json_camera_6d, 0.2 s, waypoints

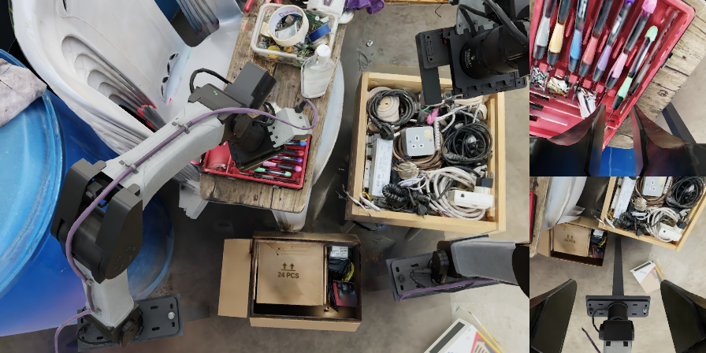R 294 -134 655, -2 -10 99, 98 -18 0, 87. L -22 -37 870, 39 25 89, 25 90 -36, 27. Camera 881, -6 -28 -96
{"right": {"position": [0.294, -0.134, 0.655], "rotation": [-0.177, -0.979, -0.105, 0.984, -0.177, -0.003], "gripper": 0.087}, "left": {"position": [-0.022, -0.037, 0.870], "rotation": [0.887, -0.365, -0.283, 0.253, 0.897, -0.362], "gripper": 0.027}}

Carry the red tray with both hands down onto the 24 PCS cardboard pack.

{"right": {"position": [0.274, -0.126, 0.673], "rotation": [-0.094, -0.986, -0.135, 0.995, -0.089, -0.042], "gripper": 0.087}, "left": {"position": [-0.038, -0.052, 0.854], "rotation": [0.840, -0.505, -0.197, 0.425, 0.839, -0.339], "gripper": 0.028}}
